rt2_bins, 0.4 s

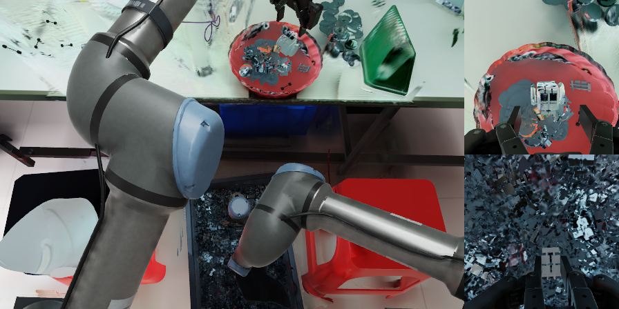R 384 1 57, 0 0 -100, 12 -99 0, 24. L 731 -123 842, 4 -3 -100, -70 -72 -1, 68. Camera 77 1 1463, 42 2 -91, 3 -100 -1

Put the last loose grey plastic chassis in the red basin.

0 128 127 156 128 128 128 254 128 141 147 128 128 130 132
